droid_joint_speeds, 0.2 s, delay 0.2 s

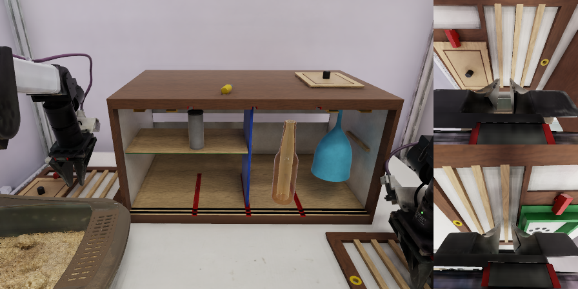R joints -7 89 45 -38 -1 -8, 229 -338 14, 13 0 -99, 2 -100 0, 26. L joints 7 139 123 -62 1 6, 487 371 53, 22 1 -97, 2 -100 0, 26. Camera -145 6 425, 92 2 -40, 2 -100 0

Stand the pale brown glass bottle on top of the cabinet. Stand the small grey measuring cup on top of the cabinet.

[0.01, -0.09, -0.03, -0.01, 0.00, 0.00, 0.70, 0.00, 0.00, 0.00, 0.00, 0.00, 0.00, 0.70]
